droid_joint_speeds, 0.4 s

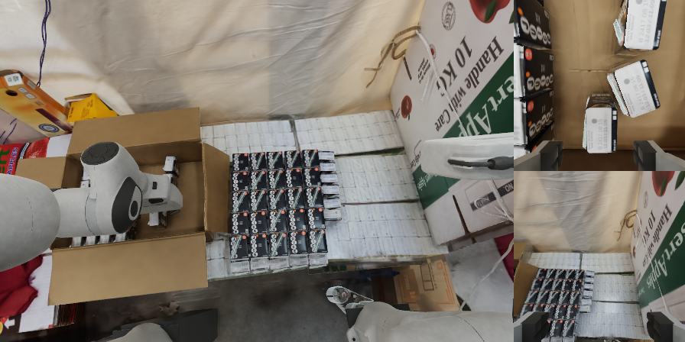R joints 2 -73 4 -150 1 108 48, 258 -281 546, 53 -2 -85, 0 -100 2, 78. L joints -1 1 -2 -160 -2 152 41, 344 287 96, -16 -1 -99, 4 -100 0, 57. Camera 111 12 859, 40 -3 -91, -9 -100 0

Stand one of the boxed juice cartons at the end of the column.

[0.00, -0.07, 0.00, 0.02, 0.01, -0.02, 0.01, 0.00, 0.00, 0.00, 0.00, 0.00, 0.00, 0.00, 0.00, 0.28]
